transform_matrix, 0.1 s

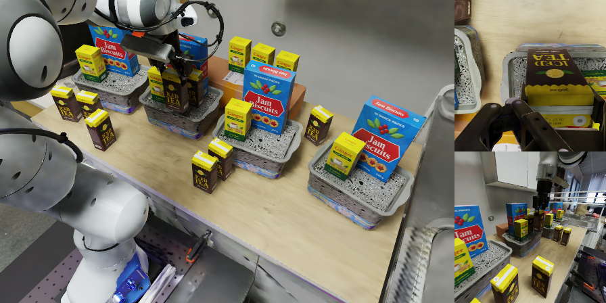R 440 135 241, 12 -1 -99, -7 100 -1, 62. Camera -161 -398 790, 59 34 -73, 52 -85 2
matrix: -0.991 -0.071 0.117 0.440 -0.072 0.997 -0.005 0.135 -0.116 -0.014 -0.993 0.241; gripper: 0.062

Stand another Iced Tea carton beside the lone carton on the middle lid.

matrix: -0.988 -0.088 0.129 0.463 -0.088 0.996 0.008 0.134 -0.129 -0.003 -0.992 0.237; gripper: 0.022
